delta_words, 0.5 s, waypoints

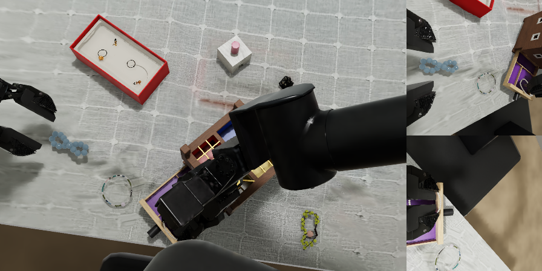R -49 810 51, -44 82 -37, -65 0 76, 8. L -301 800 226, 53 82 -21, -37 0 -93, 47. Camera 867, 0 97 26, 100 0 0

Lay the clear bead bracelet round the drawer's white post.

R right 0 close 8 L right 0 tipaway 0 open 1
